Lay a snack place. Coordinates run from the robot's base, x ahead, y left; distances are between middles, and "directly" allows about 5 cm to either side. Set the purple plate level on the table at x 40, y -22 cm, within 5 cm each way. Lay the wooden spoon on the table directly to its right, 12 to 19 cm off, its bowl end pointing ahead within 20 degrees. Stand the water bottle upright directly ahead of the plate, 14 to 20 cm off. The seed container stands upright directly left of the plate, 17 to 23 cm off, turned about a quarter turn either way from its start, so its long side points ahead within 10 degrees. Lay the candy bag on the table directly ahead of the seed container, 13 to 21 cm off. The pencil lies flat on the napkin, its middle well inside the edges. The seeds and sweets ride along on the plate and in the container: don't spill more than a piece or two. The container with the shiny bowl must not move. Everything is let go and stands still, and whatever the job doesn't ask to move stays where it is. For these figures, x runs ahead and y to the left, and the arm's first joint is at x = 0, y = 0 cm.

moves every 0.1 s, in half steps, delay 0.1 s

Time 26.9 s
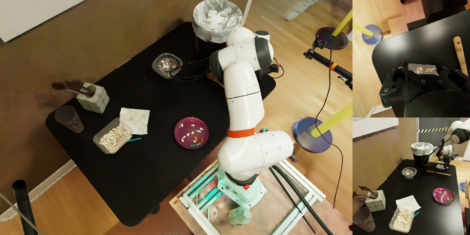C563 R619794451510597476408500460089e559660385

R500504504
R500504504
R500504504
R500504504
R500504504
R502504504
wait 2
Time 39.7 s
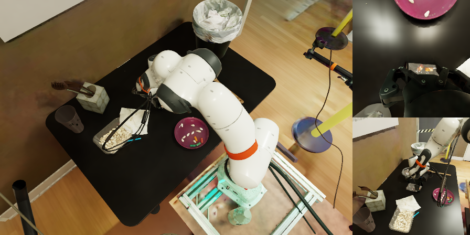C563 R491793414515597481421500438089e513642349

R554400476496506516460
R592400453490508528460
R634412431484512542460
R658422421484516554460
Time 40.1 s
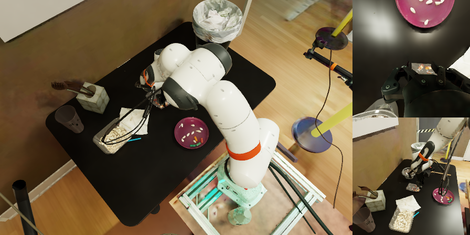C563 R499783413504598478420490441066e523633349

R668428415484518560460
R666430411486518562466
R654432411486518560476
R640432411486516560486
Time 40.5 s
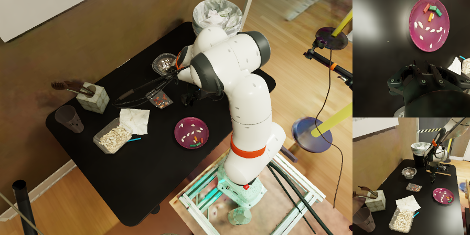C563 R527777403474592472421463451026e543622351

R612448417488514554500
R594464427490512546500
R562494436494508534500
R538518442494504522500
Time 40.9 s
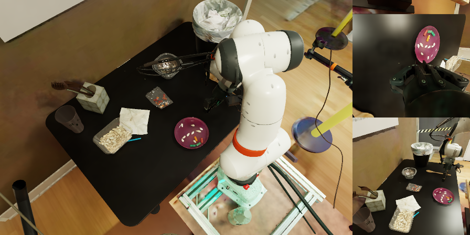C563 R546773393452582470429443459022e557618352

R516532452496500514500
R506542458496498508500
R500538470496498504500
R498530478
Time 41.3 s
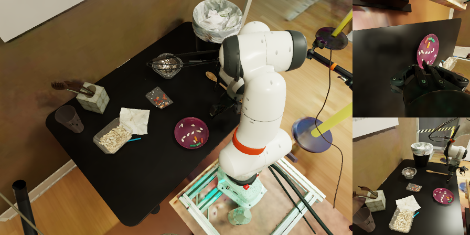C563 R549778386447580470431439460022e559620355

R498518490
R500508498
hold
R500500506
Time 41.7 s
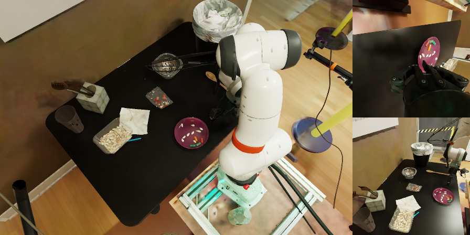C563 R549780384447579469432439460022e558622357

R500498506
R498498506
R498498506
R498498506
R498498506
R498498506
R498500504
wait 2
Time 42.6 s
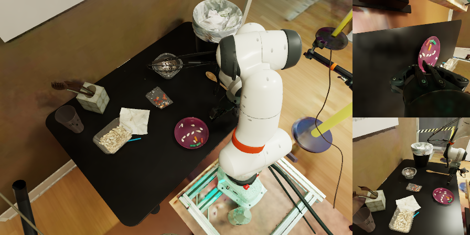C563 R549780385447579469432439460022e558622357

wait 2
R494506496
R490512494
R482526486
R478538480
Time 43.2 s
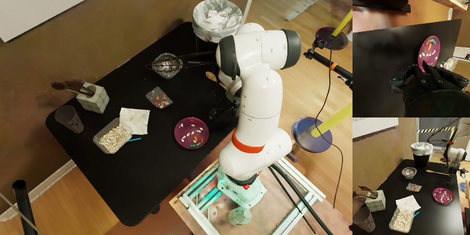C563 R547781384446579470432438461022e557623358

R478544478
R482544478
R490536484
R494528490
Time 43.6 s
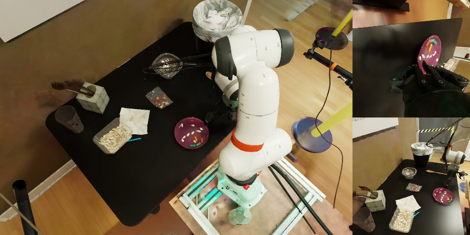C563 R543786381446578469432437461022e555625361

R498520496
R500516500
R502512500
R504508502
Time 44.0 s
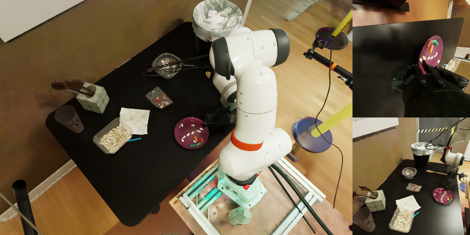C563 R542788380446578469432437461022e554627363

R506506500
R506506502
R506504500
R506504500
R506504500
R506504500
R506504500
R504504500
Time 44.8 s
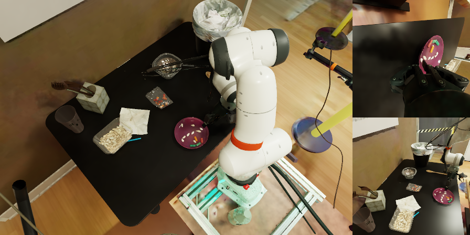C563 R542789381446578469432438461022e554627363

R502504498
hold
hold
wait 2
R500500498500498500479
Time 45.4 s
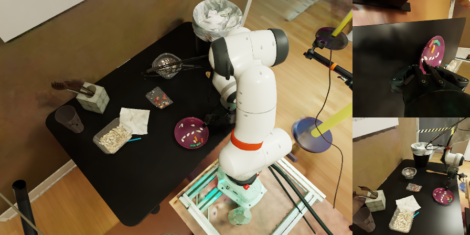C563 R542789381447579469432438460022e554627363

R500500498500498500479
R500500498500500500482
R500498498500500500492
R500498500500500500495
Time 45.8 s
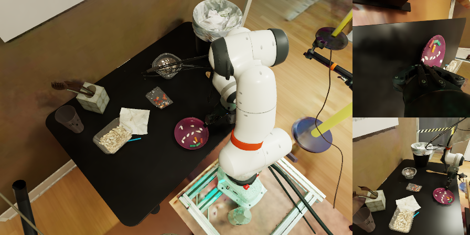C563 R542789381447579469432438460005e554627363

R500498500500500500495
R500498500500500500495
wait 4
R500494498
R500490498
R500476498
R500462498
R500442498
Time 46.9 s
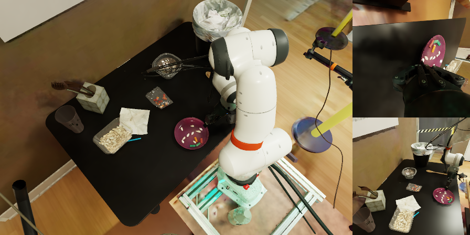C563 R543789381447579470432439460005e554627362

R500424496
R498418492
R494418490
R494430486
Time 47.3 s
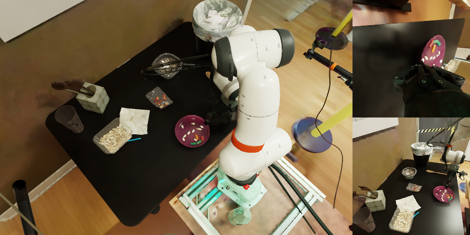C563 R543783382448580470432440459005e555623358

R494444484
R496458482
R496470482494500502495
R496476484494500500495
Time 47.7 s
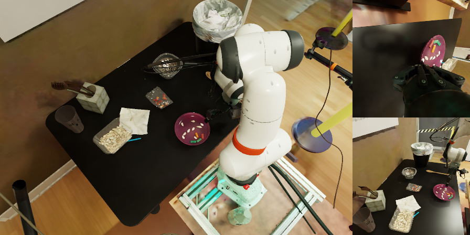C563 R543778382447580471432440459005e557619353

R496478486494500500495
R496478486494500500495
R498478488
R498478488
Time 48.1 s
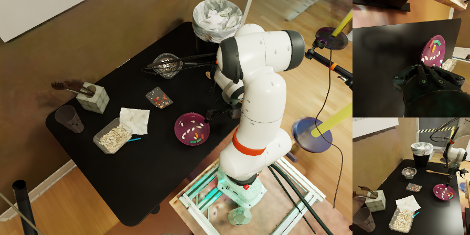C563 R543778382447580471432440459005e557619353

R500478488
R498478488
R498478488
R498478488
R498478488
R498478488
R496480490
R496482492
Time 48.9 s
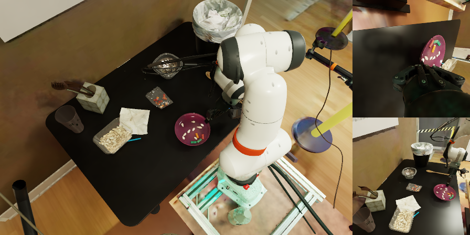C563 R543777381448580469431440460005e558618352

R496488496
R498494496
R498498498
hold
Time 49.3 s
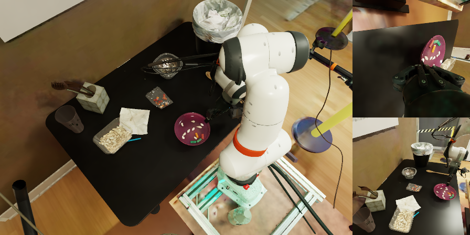C563 R543776381447580470431439460005e558617350

hold
R502500504
R504500510
R512500528
R518500546
R528502574
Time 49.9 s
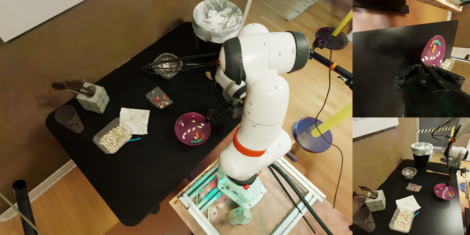C563 R543775382447579470432439460005e559617351

R537506592
R551512614
R561520630
R569526644
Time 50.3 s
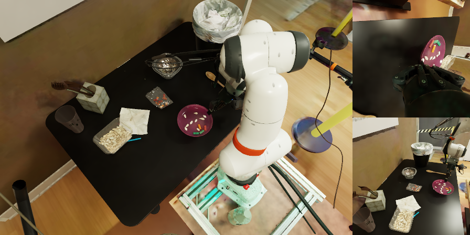C563 R548772396447580471431440459005e560619355

R573530654494498500495
R571540650494498500495
R565548642494496500495
R555564618494496500495
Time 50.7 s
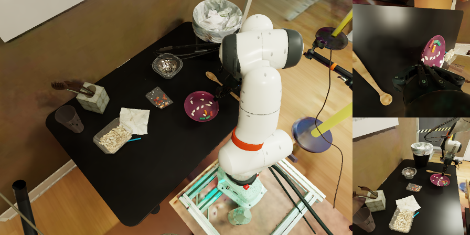C563 R558771417447580473431440460005e561627364

R543576600492496500495
R530584574492496502495
R520588558494496502495
R510582540494496504495
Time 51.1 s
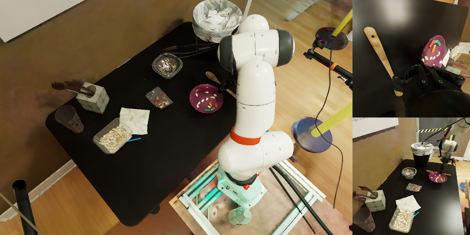C563 R565778429448580471430441460005e562637373

R502574528496496504495
R496564520496498506495
R492558514498498506495
R492550512498500506495
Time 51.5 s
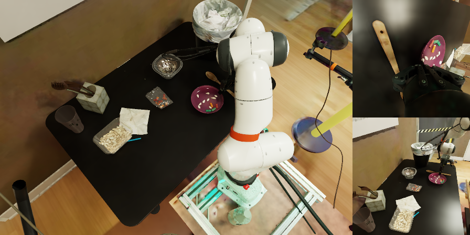C563 R566784431449580469430441460005e563643378

R490544510498500506495
R490536510500500506495
R490532510500500508495
R490530508500500508495
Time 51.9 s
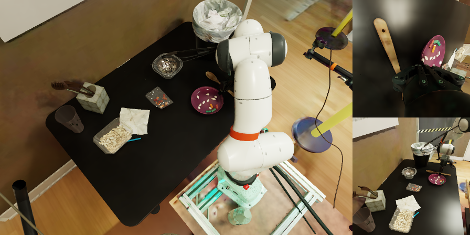C563 R566786431450580469430441460005e563645379

R490528508500502508495
R490528506500502508495
R490528506500500508495
R488528506500500508495
R488528506500500508495
R488528506500500508495
R488528506500500508495
R490526506500500506495
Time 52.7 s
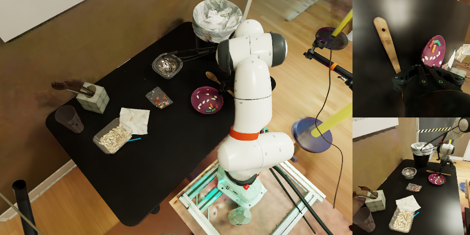C563 R566787432449580469431440460005e563646379

R494522506
R498512504
R498504504
R498500504
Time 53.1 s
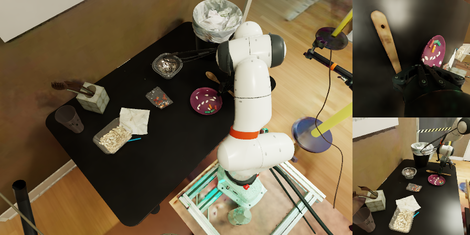C563 R566789432448579468432439461005e564648381

hold
hold
hold
hold
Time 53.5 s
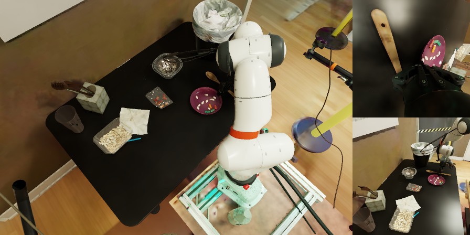C563 R565789432447579469432439460005e564648381

hold
hold
R500500500500500500514
R500500500500500500514
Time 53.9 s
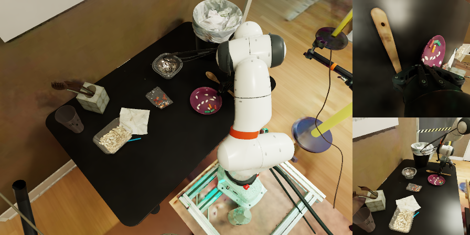C563 R565789433447579469432438460006e564648381

R500500500500500500514
hold
hold
hold
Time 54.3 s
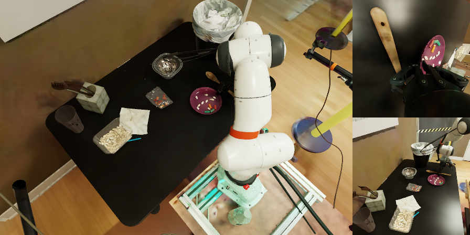C563 R565789433447579469432438460020e564648381

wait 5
R508488502
R516478506
R524446512
R530418514502496500500
R504390494506486498500
R472372472510478498500
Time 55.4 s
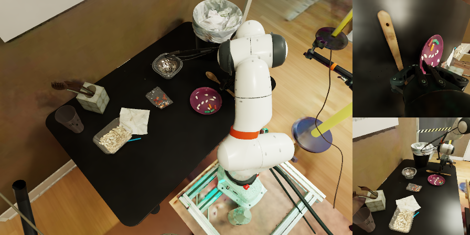C563 R568783436446579469433438458020e564645379

R432370444514468496500
R404374419516460496500
R379396397520452494525
R371418389526448494525
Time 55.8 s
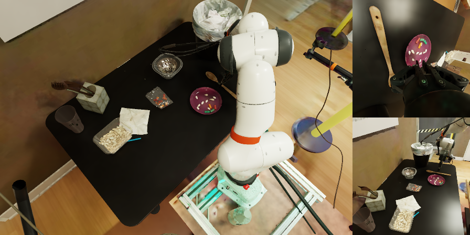C563 R556766431451580466442441444023e561633369

R363446379532442494522
R359466373534438494512
R357478369536436494500
R357482371538434496500
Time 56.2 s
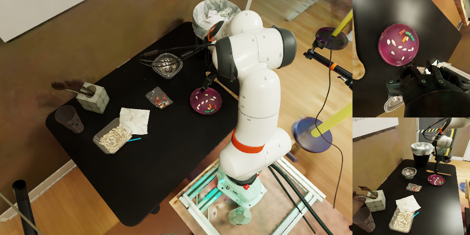C563 R533761417462585464462450422044e554621355

R359482375538434496500
R363480379540434496500
R365480385540432498500
R367480387540432498500
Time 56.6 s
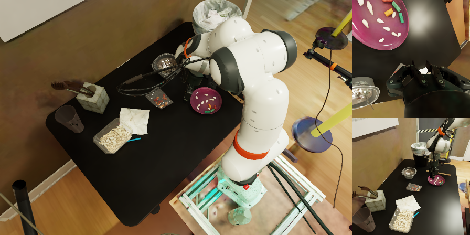C563 R508760400474591468490465407044e549615343

R367480391540432498500
R367482395540432498500
R365482397540432500500
R363484401540434500500
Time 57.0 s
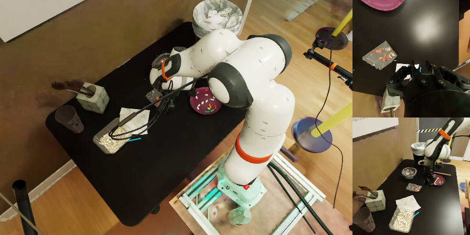C563 R485759384483596476524481405044e545612333

R361484403540436500500
R359484405538436500500
R357486409538438500500
R354492415536440502500
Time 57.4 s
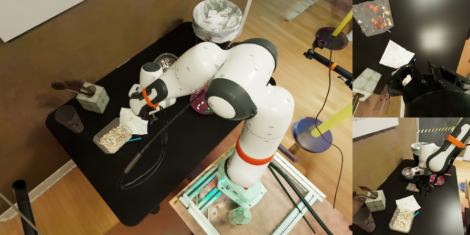C563 R464757368490599489555496417044e540612327

R362506427530450502500
R370522435526458502500
R390542451518472502500
R406554463514482502500
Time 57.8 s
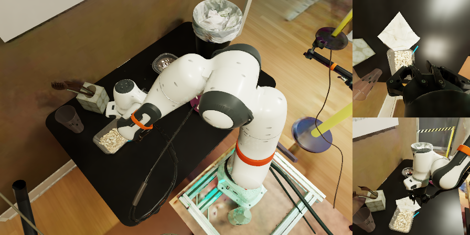C563 R445757356491600499573505432044e532615325

R424558474510492502500
R436556480508496502500
R450542488506498504500
R462528492506500504500
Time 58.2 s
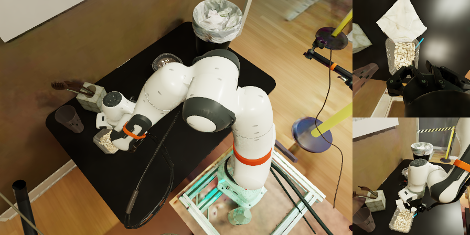C563 R437765352492600500576506435044e524620325

R472514498506500504500
R480504500506500504500
R484498500506500504500
R488496500506500504500
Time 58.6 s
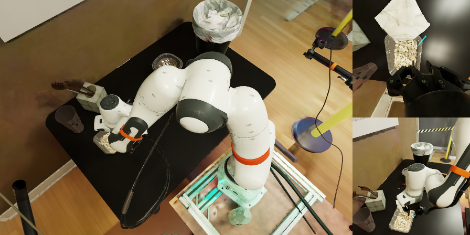C563 R435768351492600500576506435044e521623326

R490496500506500504500
R490498500506500504500
R490498500506500504500
R490498498506500504500
R490498498506500504500
R490498498506500502500
R490498498506500502500
R490498498506498502500
R492498500
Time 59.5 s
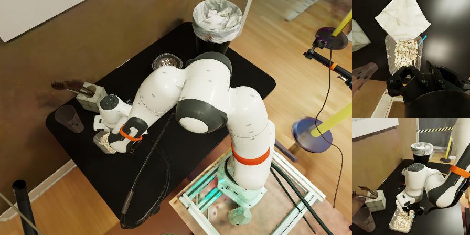C563 R435768351492600500576506435044e520623326

R492498500
R492498500
R492498500
R492498500
R492498498
R494498498
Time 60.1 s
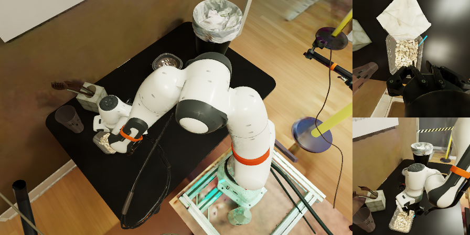C563 R434767352491600502576508436044e520623326

hold
hold
hold
hold
hold
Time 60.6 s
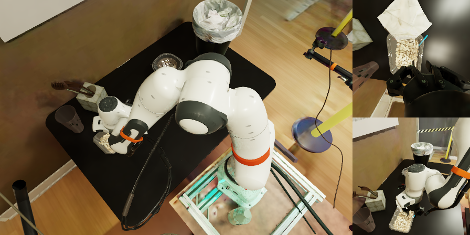C563 R433767351491600502576508436044e520623325

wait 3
R502510498
R502518500500502500500
R504534500
R504548500
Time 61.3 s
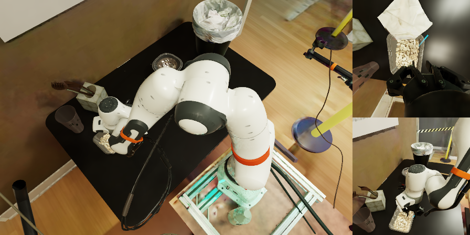C563 R433769351491600503576509435044e519624326

R502556500
R502558500498502500500
R498546500
R496534502
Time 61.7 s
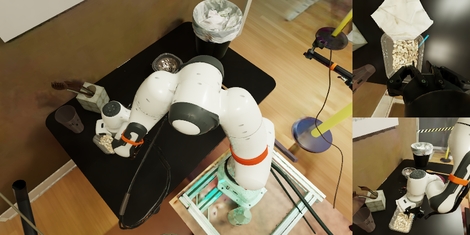C563 R435777351491600503575509435044e515627327

R492518504
R492506504
R492500504
R494498502
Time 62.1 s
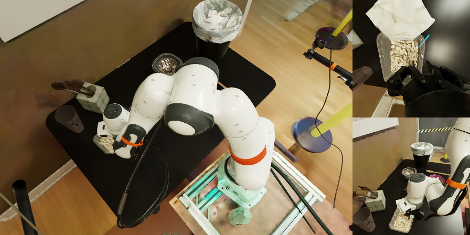C563 R434779351491600503575509435044e513629327

R496498502500502502460
R496498502500502500460
R498498502500502500460
R498500500498500500470
